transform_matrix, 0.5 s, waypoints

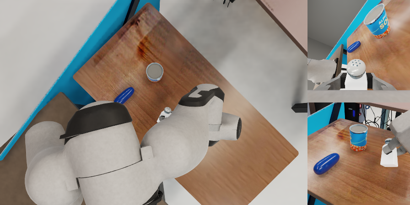R 326 -112 92, -47 62 -63, 72 -14 -68, 33. Camera 295 -78 1015, 3 4 -100, 74 -68 0
matrix: 0.513 0.716 -0.473 0.326 0.772 -0.143 0.620 -0.112 0.376 -0.683 -0.626 0.092; gripper: 0.033

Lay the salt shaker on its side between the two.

matrix: 0.755 0.488 -0.438 0.314 0.654 -0.521 0.549 -0.096 0.040 -0.701 -0.712 0.097; gripper: 0.027
